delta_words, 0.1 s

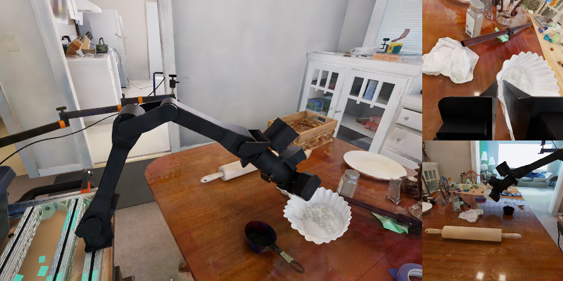R 257 394 461, 76 65 -1, 29 -36 -89, 5. Camera 524, 0 46 89, 100 -1 0

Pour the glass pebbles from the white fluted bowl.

R left 40 up 17 away 26 tipaway 14 cw 3 tipright 3 close 5
